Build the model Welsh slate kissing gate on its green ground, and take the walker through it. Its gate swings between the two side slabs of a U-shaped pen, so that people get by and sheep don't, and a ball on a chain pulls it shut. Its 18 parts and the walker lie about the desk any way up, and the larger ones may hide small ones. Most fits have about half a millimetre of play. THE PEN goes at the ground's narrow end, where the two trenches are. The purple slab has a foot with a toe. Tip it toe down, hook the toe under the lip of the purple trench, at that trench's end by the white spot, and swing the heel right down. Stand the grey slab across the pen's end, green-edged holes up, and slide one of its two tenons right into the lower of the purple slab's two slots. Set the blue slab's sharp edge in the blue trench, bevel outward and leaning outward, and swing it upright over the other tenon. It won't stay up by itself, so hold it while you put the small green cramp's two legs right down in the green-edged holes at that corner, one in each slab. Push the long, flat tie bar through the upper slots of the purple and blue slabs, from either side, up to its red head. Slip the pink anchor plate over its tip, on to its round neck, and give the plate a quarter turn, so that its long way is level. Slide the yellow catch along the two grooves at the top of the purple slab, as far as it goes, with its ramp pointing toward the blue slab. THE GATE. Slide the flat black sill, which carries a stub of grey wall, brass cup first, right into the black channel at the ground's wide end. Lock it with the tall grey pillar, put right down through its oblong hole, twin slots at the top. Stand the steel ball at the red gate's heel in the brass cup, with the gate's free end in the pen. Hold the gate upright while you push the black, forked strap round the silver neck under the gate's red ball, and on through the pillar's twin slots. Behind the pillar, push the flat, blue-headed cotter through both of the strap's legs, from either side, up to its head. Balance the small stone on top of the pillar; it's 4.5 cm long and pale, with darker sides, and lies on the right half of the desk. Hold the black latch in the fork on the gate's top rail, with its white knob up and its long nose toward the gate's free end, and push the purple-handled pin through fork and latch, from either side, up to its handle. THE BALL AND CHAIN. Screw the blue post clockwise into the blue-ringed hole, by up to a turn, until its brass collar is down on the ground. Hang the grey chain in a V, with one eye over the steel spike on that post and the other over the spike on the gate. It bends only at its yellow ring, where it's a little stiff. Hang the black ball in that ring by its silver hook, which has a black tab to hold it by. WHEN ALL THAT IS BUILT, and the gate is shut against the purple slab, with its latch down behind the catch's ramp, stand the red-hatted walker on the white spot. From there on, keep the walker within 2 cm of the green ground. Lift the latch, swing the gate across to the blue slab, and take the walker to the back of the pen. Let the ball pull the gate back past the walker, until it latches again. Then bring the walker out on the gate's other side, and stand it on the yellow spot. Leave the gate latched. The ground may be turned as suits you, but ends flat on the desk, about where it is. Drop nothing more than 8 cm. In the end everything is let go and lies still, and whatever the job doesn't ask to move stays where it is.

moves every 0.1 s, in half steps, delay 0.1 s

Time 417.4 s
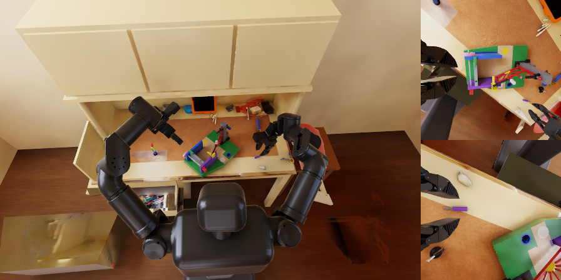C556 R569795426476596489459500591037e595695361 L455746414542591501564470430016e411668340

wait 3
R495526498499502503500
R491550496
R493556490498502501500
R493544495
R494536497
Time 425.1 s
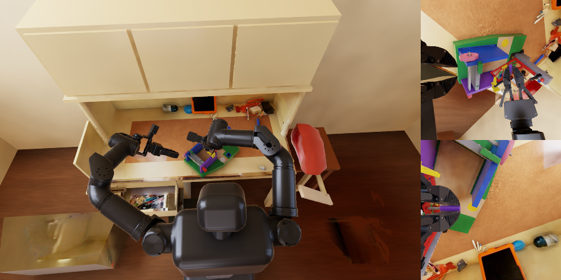C556 R490780438490583555531450581011e557693369 L448775412582557501542442430016e388699338

hold
hold
hold
R500500500501502497491
R501498497501506497491
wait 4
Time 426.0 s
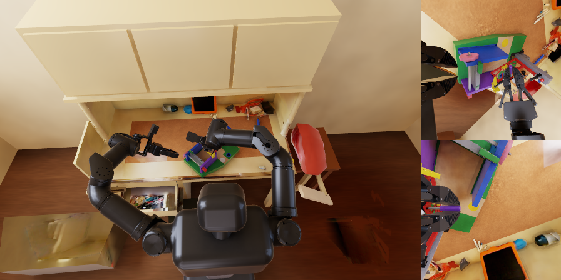C556 R490779437492583556532449580011e556693369 L448775412582557501542442430016e388699338

R502502499
R504504500
R508502498
R510502497
R506500499e511514503
Re506514503
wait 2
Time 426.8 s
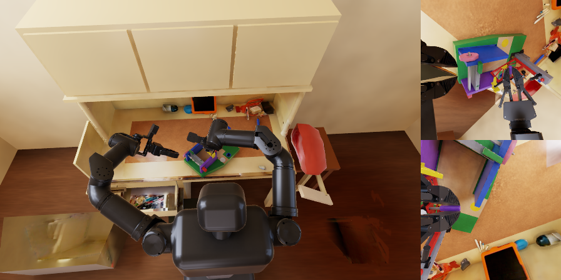C556 R492780437492583556532449580011e558694370 L448775412582557501542442430016e388699338

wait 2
R504500498
R505500497
R507500496
R507500496
R509500495
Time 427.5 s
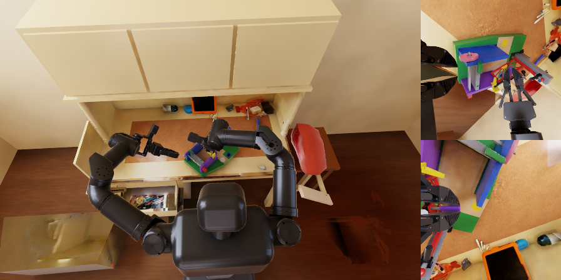C556 R493780436492583556532449580011e559695370 L448775412582557501542442430016e388699338

R509500495e515516503
R505500497e511516503
hold
hold
hold
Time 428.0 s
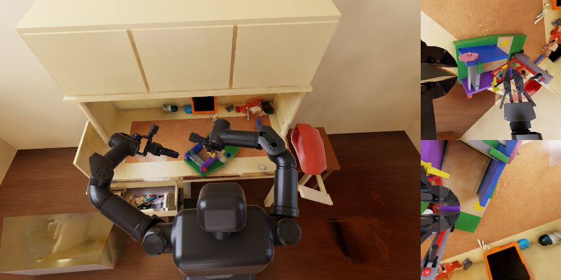C556 R494780436492583556532449580011e561696370 L448775412582557501542442430016e388699338

hold
R504500495
R509500495
R511500494
R511500494
R506500495
hold
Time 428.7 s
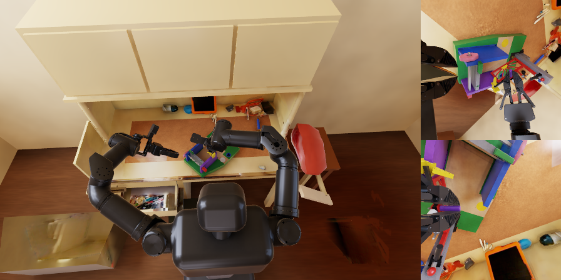C556 R496780435492583556532449580011e563696370 L448775412582557501542442430016e388699338

hold
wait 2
R500500500500500500514
R500500500500500500511
R500500500500500500509
hold
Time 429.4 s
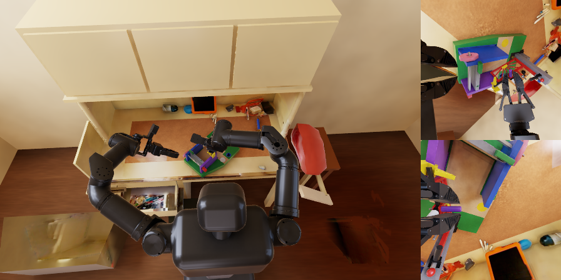C556 R496780435492583556532449580018e564696370 L448775412582557501542442430016e388699338

hold
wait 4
R503486492
R504470482
R501460477
R500460475
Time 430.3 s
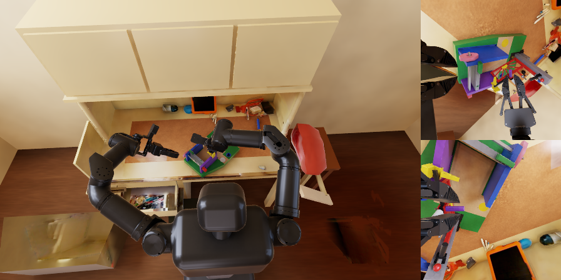C556 R497777432492583555532449580020e565694370 L448775412582557501542442430016e388699338

R501464477
R501466481
R501480488
R501492497
R500502500
